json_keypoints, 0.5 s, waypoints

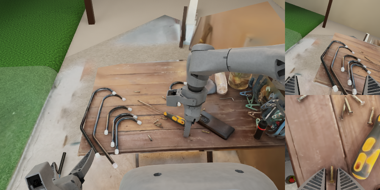R 551 -133 18, 0 3 -100, 97 -24 0, 19. L 350 264 148, 92 2 -39, 15 -94 30, 119. Camera -75 39 769, 76 0 -65, -2 -100 -3
{"right": {"points": [551.1, -136.4, 137.6, 532.7, -128.5, 17.8, 570.2, -137.7, 17.6]}, "left": {"points": [239.7, 261.3, 194.8, 360.5, 198.1, 169.2, 340.1, 329.1, 127.3]}}

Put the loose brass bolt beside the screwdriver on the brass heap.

{"right": {"points": [550.0, -137.1, 135.9, 530.9, -128.9, 16.0, 569.8, -138.5, 15.8]}, "left": {"points": [239.7, 261.3, 194.8, 360.4, 198.1, 169.1, 340.1, 329.1, 127.3]}}
